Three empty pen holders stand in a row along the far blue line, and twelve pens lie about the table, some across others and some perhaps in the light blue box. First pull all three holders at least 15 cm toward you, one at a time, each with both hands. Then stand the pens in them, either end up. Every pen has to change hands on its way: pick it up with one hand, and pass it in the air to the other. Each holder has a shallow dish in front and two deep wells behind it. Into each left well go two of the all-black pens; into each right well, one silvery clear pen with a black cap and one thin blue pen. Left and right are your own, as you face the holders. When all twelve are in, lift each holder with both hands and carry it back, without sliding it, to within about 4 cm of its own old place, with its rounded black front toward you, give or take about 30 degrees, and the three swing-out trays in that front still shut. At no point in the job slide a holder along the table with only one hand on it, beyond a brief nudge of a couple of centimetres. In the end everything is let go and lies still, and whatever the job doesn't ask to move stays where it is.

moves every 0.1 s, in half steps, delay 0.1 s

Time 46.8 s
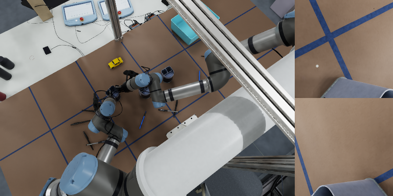C572 R452815364441581505581559506016 L442814353490587549494450587013

R531498466500516500490 L527500470500516500490
R529498465500516500490 L527500470500516500490
R529498465500516500490 L525500469500516500490
R529498465502516501490 L525500469500516500490
R529498465502516501490 L525498469500516500490
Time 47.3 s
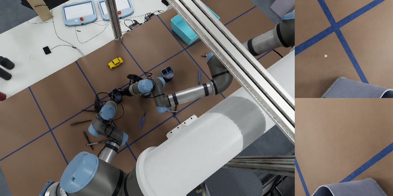C572 R457815358442581511581559499016 L446814348494587550502450587013

R529498465502516501490 L525498469500516500490
R529498465500516500490 L525498469500516500490
R529498465500516500490 L527498470500516500490
R529498465500516500490 L527500470500516500490
R529498465500516500490 L527500470500516500490
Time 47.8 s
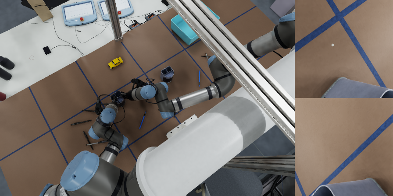C572 R462815353443580516581559492016 L450814343498587550509451586013

R526498465500516500490 L527500470503516500490
R526498465500514500490 L527498470503514500490
R526498465500512500490 L528498469501514498490
R527498468500508500490 L528498469500510500490
R528498469 L530498470500506500490
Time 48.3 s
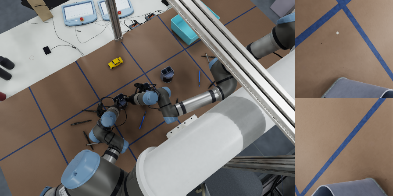C572 R466815347444581520580559486016 L453814339502587550516450585013

R527498470 L531498469
R527500470 L530500470
R523506475 L526506475
R518510481 L522510479
R513510487 L516510487
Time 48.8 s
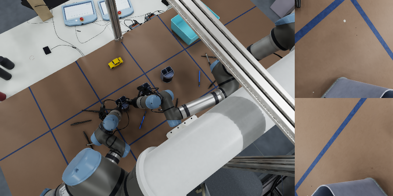C572 R470815343445581521580558485016 L458815334503587550518451585013

R506506492 L510506490
R503504497500500500514 L507504495501500498514
R500500500500500500510 L504500498501500498513
R500500500500500500510 L503500500500500500514
R499500502500500500510 L503500500500500500513
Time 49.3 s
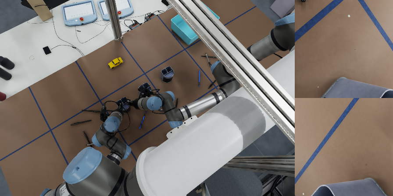C572 R472816341445581521580558485016 L459816333503587550518450585013

R510486498500502500509 L502486491500500500512
R518472494 L500472484
R527438486506494499500 L470438473499506504500
R532408480510486498500 L441410464498512509500
R529402477515476497500 L415404468497522516500
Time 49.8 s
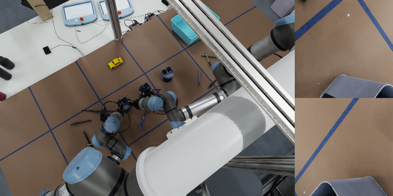C572 R474813340445581521580558485026 L459813331503587550518450585026

R522404477521468494500 L400406474495530522500
R514430483543436486500 L419430482497562539500
R508454491563408477500 L442454488498592556500
R504474495581382471500 L465474495501620568500
R500488500595366467500 L481486498502638577500
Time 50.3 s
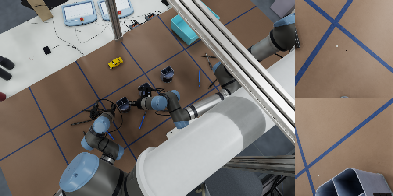C572 R477801337444580520583554515026 L447801328502588548545456578026

R500494500600356464500 L488492498502648582500
R499498502603352463500 L493496499504652583500
R499498502606348463500 L496496499502654585500
R499498502609344463500 L494498501504656586500
R499498502613340461500 L497498500504658586500
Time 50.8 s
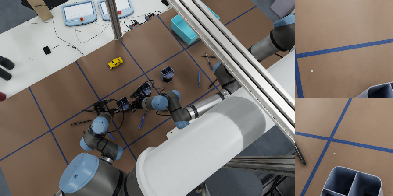C572 R477800337444580520553516583026 L446800327502588548597487521026

R499498502616336461500 L497500500503660588500
R499498502617332459500 L498500499503662588500
R499498502620328459500 L498502499503664591500
R499498502624326457500 L498502499503666591500
R497498503627322457500 L496502499503666591500
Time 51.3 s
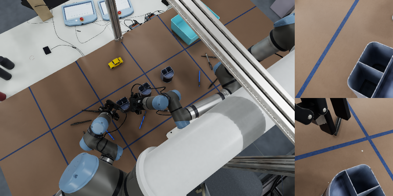C572 R477800337444580520484466593026 L446799328502588548580527447026

R499498504602354465500 L496502499503632572500
R499498504580386473500 L496500499502596554500
R499498504558418480500 L496500499502562535500
R499498504536450488500 L496500499500532518500
R499498504519474493500 L496500499500516510500
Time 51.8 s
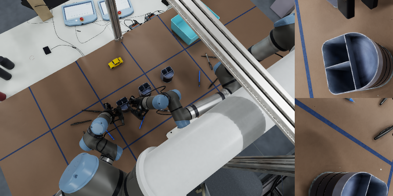C572 R477800336444580520432442544026 L446799328502588548525546415026

R499500504510488498500 L496500499499506504500
R499500504504494498500 L496500499
R496498505 L497500500
R497498503
R497498503
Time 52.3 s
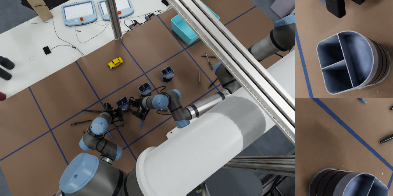C572 R477800337444580520427441534026 L445800327502588548519546413026

hold
hold
hold
hold
hold
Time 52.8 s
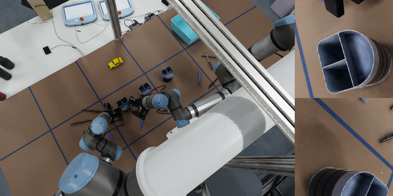C572 R477800337444580520427441534026 L445800327501588547519546414026

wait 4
L490506502497502503500
L465520508492506509500
L429538517483510520500
L384556524471514528500
L345566530461520535500
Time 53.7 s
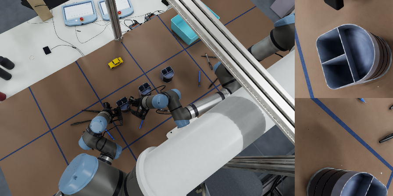C572 R477800337444580520427441534026 L442801329499589545516545412026

L313566532451522537500
L296556531444524534500
L290540528441522527500
L298520522443520518500
L317500517447518511500
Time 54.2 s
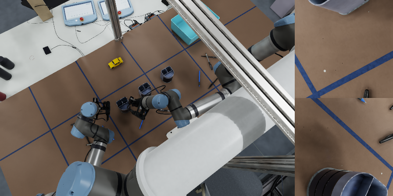C572 R477800337444580519427441534026 L419810333487596526500526403026

L349488513456514503500
L387484508466510500500
L427486504478506498500
L457490501488502498500
L476496501494500501500
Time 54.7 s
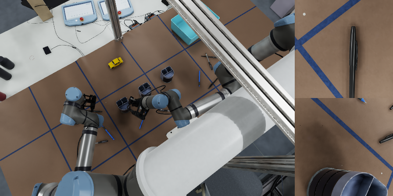C572 R477800337444580520427441534026 L396810335484599504492502400026

L487498500
L493500499
L496500499
L496500499
R497494497502498501500
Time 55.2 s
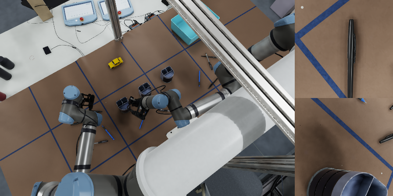C572 R477800337444580520427441534026 L393809336484599501491500400026

R486478489504490501500
R471454476507478504500
R451422459511462506500
R435388444515448507500
R423360433520436511500
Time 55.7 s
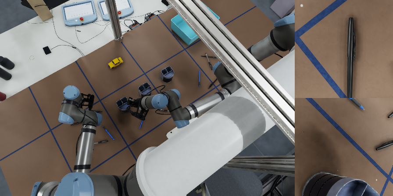C572 R474796335442579517425439527026 L392809335484599501492500400026

R416338426524428515500
R416322420529424519500
R420316421530424520500
R429320423532426521500
R438332431531434523500
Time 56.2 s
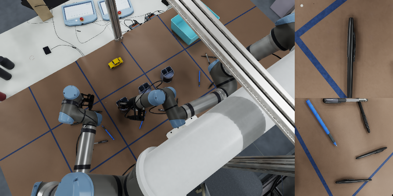C572 R464776325434575505425434495026 L392809336484599501492500400026

R452356442527444520500
R463388457520458517500
R477424471514472511500
R486454483508484506500
R492474491505492504500
